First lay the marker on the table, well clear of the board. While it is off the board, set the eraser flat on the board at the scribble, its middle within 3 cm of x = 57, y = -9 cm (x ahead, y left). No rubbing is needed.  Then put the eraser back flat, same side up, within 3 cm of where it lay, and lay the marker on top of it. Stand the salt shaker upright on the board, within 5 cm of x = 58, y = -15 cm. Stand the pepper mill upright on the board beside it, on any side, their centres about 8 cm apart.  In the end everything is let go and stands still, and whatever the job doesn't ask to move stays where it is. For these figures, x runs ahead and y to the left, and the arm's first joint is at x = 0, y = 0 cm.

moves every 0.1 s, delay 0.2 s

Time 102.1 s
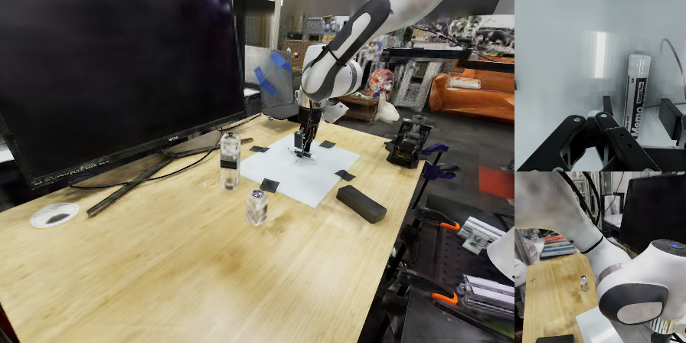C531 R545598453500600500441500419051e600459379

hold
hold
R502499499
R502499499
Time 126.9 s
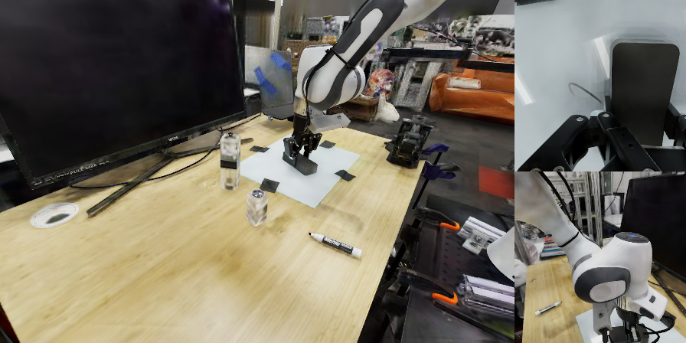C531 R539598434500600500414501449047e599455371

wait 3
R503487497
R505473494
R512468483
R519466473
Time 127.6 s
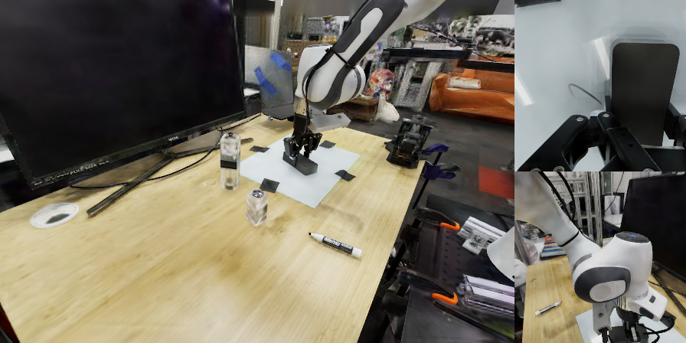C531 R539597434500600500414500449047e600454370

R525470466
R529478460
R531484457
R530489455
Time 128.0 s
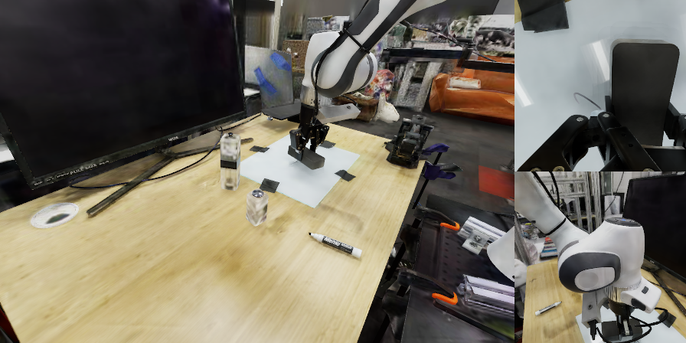C531 R543589428500600499414499449047e606447365

R529492456
R528494457503502501490
R528495458503503501490
R519495471504503501490
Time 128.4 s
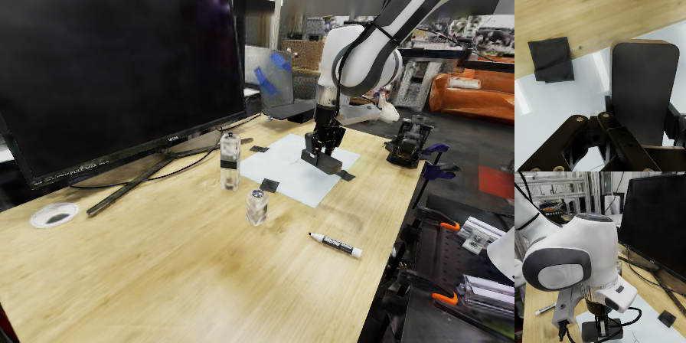C531 R551586415501600497415500447047e613441357

R518496471504503502490
R519498470504503502490
R522500466504502501490
R524503462503502501490
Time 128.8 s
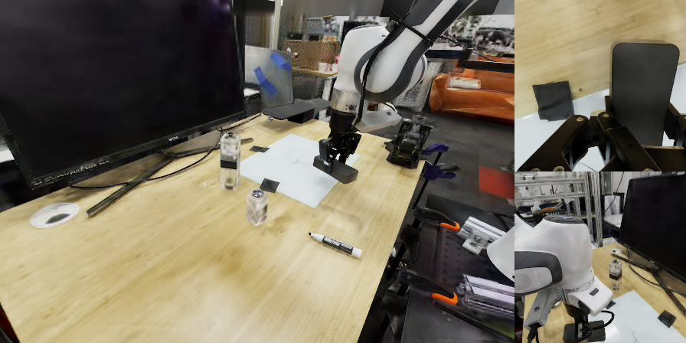C531 R558586404501600497415499448047e619437351

R524504461503502501490
R520504467504502502490
R517508472504502502490
R513510477504502502490
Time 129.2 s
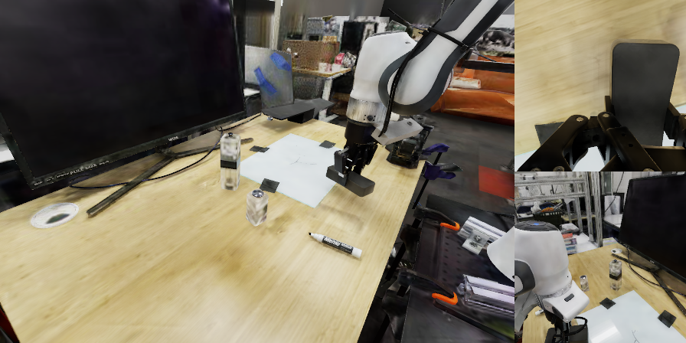C531 R566588392502600497415500448047e623435347

R509512481503502502490
R504509488503502502490
R499510493503502502490
R496511497503502502490
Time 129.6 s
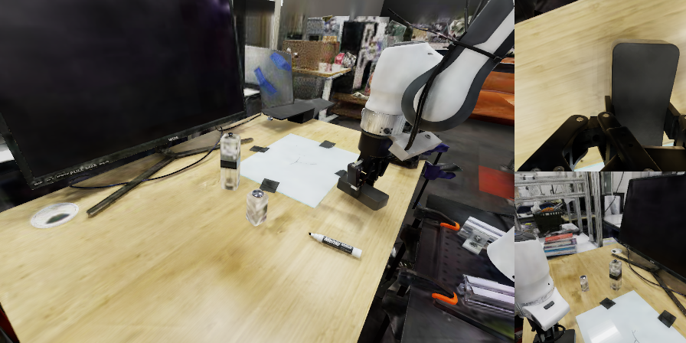C531 R572591384502600498415500448047e625435344

R494512498502502502490
R494514499502502501490
R493513499
R492514500502502501490
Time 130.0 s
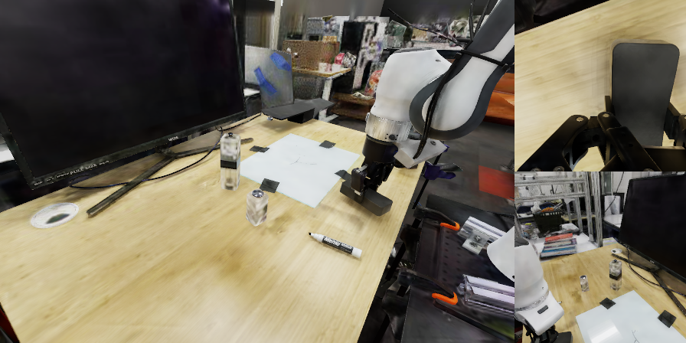C531 R573593383501600499415500448047e624435345

R491514501
R491514501
R491511501
R491508502
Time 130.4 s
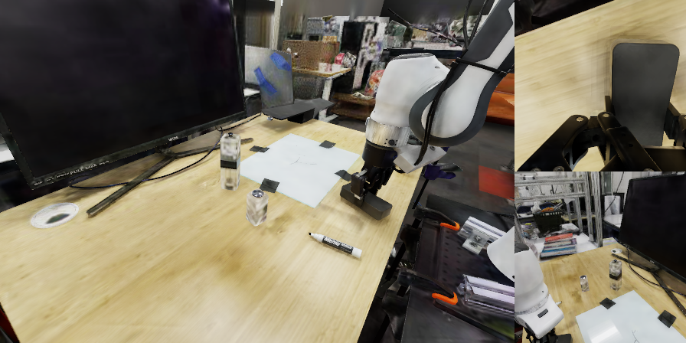C531 R574596382501600499415500448047e622436346

R490506502
R490504502
R490504502
R490503502
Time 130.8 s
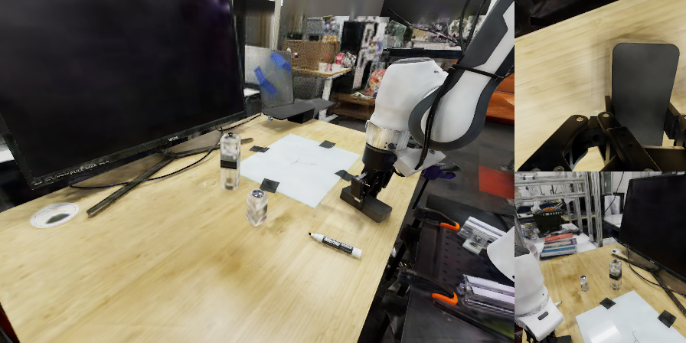C531 R574598382501600499415500448047e620436348

R491503502
R493503503
R496502503
R498501503
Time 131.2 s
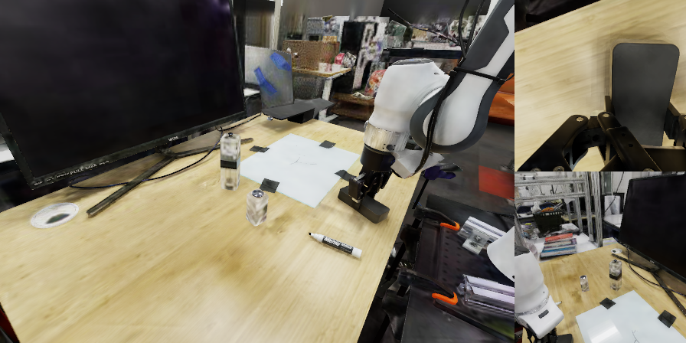C531 R572598382500600500414500448047e619437348

R500500502
hold
hold
hold
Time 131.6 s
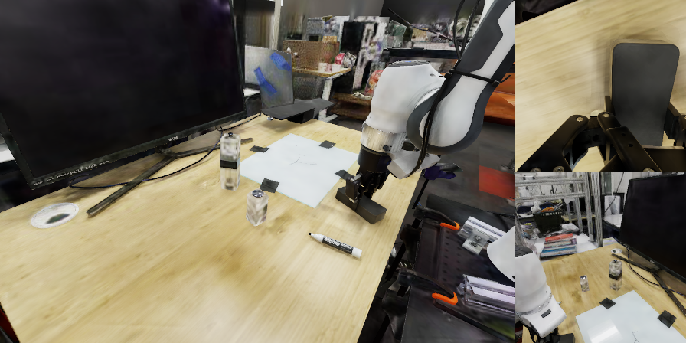C531 R571599383500600500414500449047e618437349

hold
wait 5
R501499500500500500532
R501499500500500500532
R501499500500500500532
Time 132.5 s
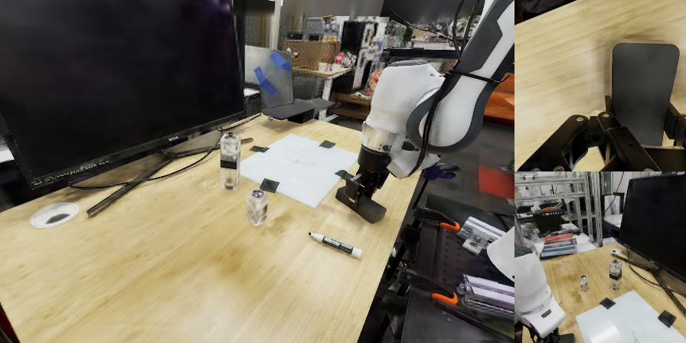C531 R571599383500600500414500449047e618437349

R501499500500500500523
R501499500500500500513
hold
hold
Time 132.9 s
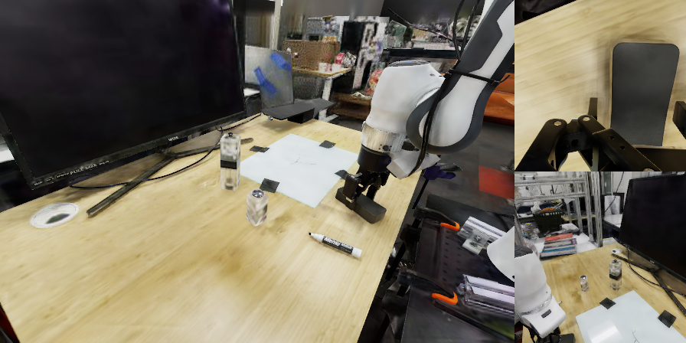C531 R571599383500600500414500449077e618437349

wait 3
R502500499
hold
hold
R500485499
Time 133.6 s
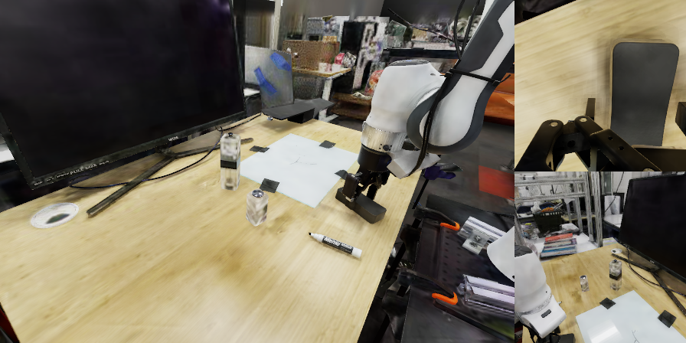C531 R571599383500600500414500449078e618437349

R499470499
R491455487500494500500
R483444475500488500500
R476453464500483501500
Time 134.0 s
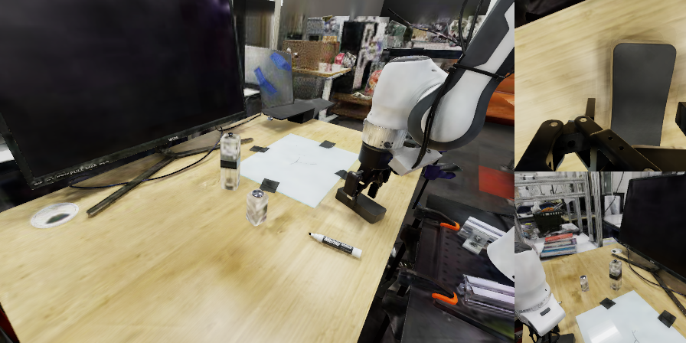C531 R571596383501600500414501449078e622436346

R473465458500480501500
R473479456499480501500
R482491468498486500500
R481498468498486500500
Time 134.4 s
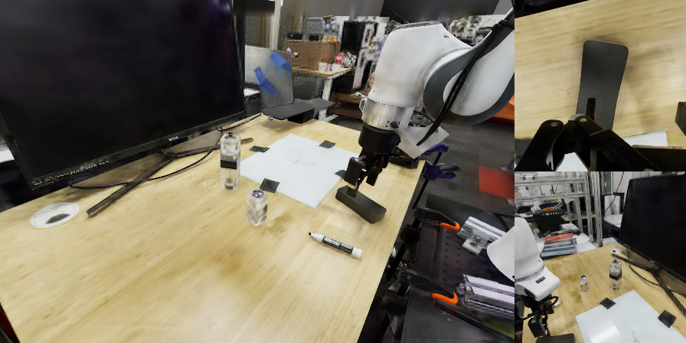C531 R564582374500600501422501437078e633433336

R478501467498485499500
R473501464498484499500
R470502462498483499500
R470504465498485499500
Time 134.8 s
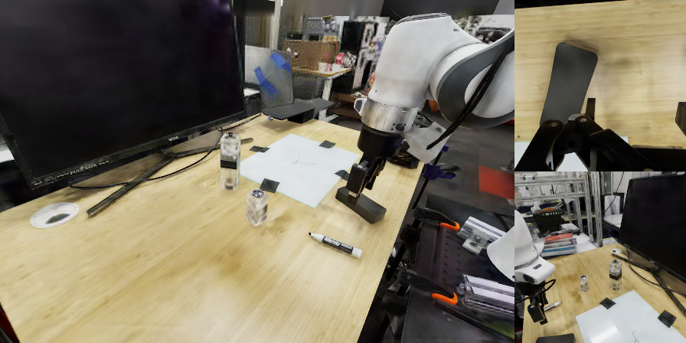C531 R559580365500600502432501426078e635433333

R473506469497486499500
R478507477497490499500
R481508481497492498500
R482509483497494499500
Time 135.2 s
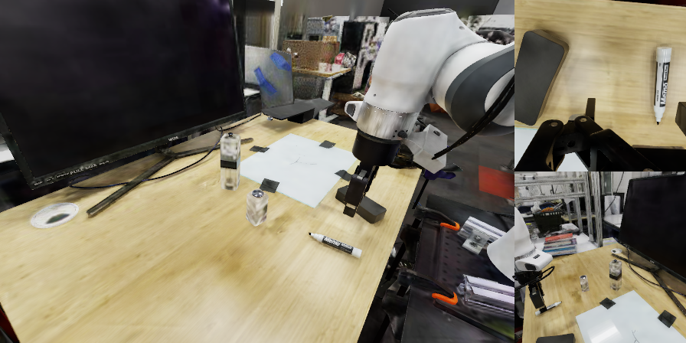C531 R554580357499600503442502418078e634433332

R483509483497495499500
R483509484497495499500
R484508485497496499500
R485507488498497499500
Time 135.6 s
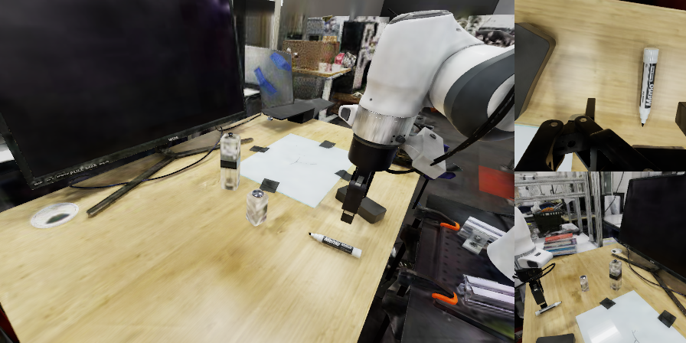C531 R551580352499600502448502415078e631433333

R486509489498497499500
R487510489498498499500
R487511489
R487510490
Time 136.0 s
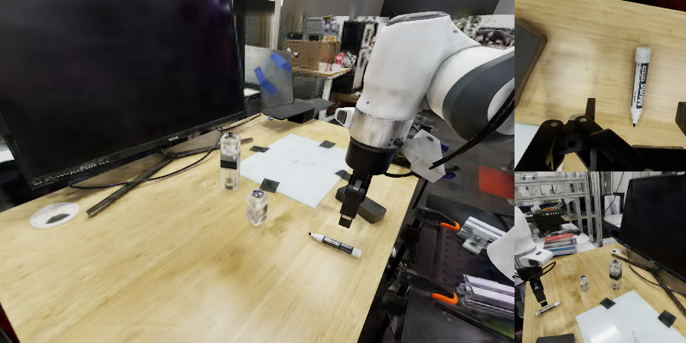C531 R549581350500600502449502414078e629433333

R488509492
R488508493
R489507494
R489506494
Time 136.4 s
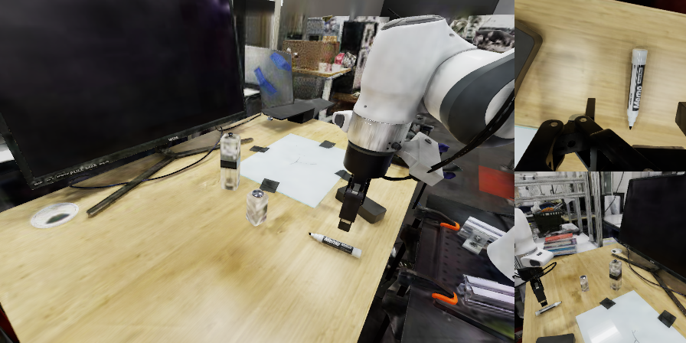C531 R548582349501600501450502413078e628433334

R489506494
R490506495
R493505496
R496503498
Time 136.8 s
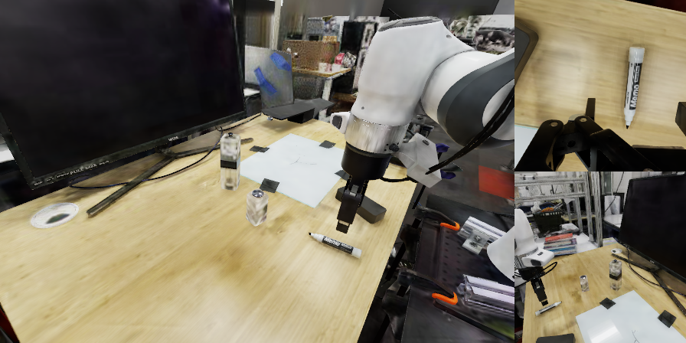C531 R547583348501600501451501413078e626434334

hold
hold
R501498501
R502498501
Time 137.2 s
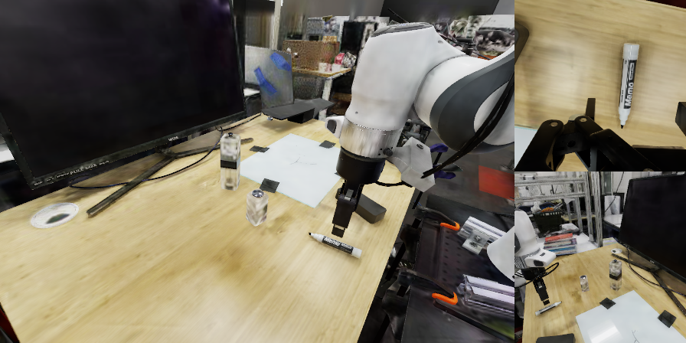C531 R545584347501600500451501413078e623434335

R502498501
R502498501
R502498501
R502498501
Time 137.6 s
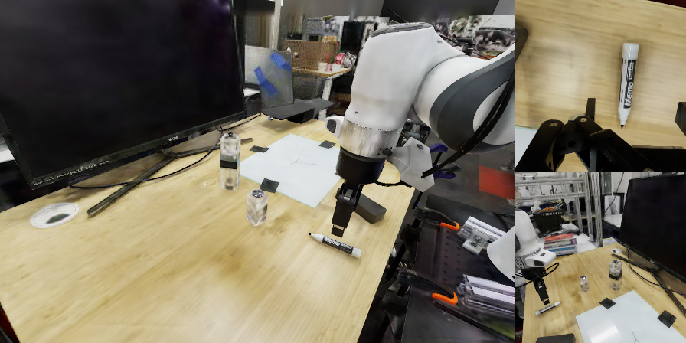C531 R545584347501600500451500413078e623434335

R502498501
R502498501
R502499500
R502499500
R503500500
R502500500
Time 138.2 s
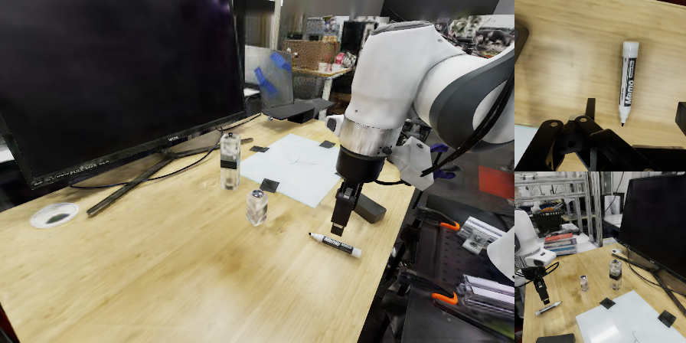C531 R545584348500600500450500413078e623434335

hold
hold
hold
hold
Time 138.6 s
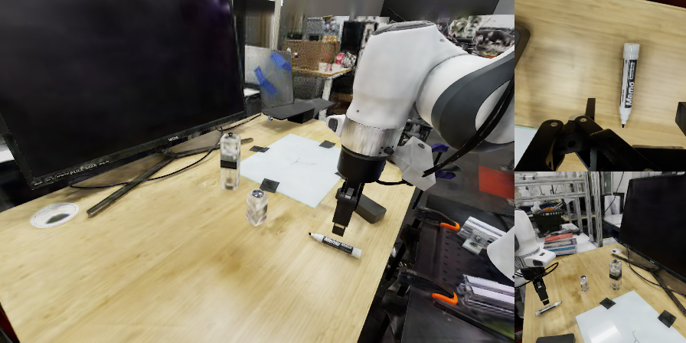C531 R546584348500600500450500413078e624434335

R500510500500500500479
R501520499500501500479
R500528499500501500476
R500532499500501500486
R498529500
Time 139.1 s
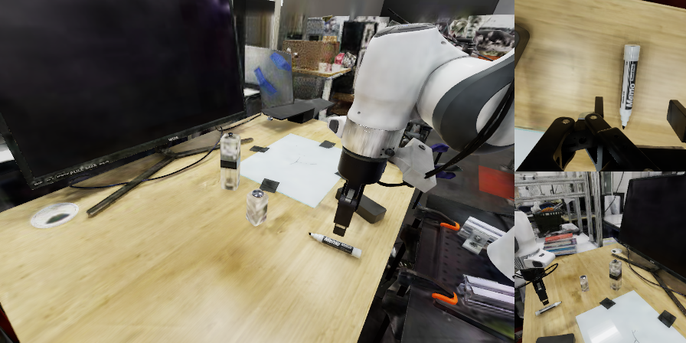C531 R546585348500600500450500413060e623434335

R497526500
R496522501
R495519501
R495516502
